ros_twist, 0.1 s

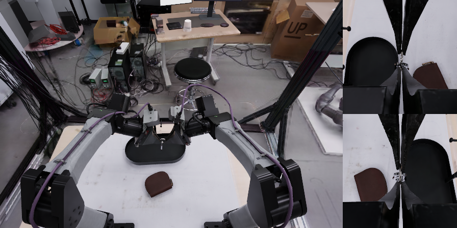R 279 2 215, -3 94 -33, 100 3 -1, 2. L 278 39 216, 3 -88 -47, -100 -4 2, 2. Camera -92 -13 809, 65 0 -76, -1 -100 -1

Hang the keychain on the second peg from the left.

right_twist: {linear: {x: 0.000, y: 0.000, z: 0.000}, angular: {x: 0.00, y: 0.00, z: 0.00}}
right_gripper: {position: 0.030}
left_twist: {linear: {x: 0.005, y: 0.002, z: 0.000}, angular: {x: 0.00, y: 0.00, z: 0.00}}
left_gripper: {position: 0.000}
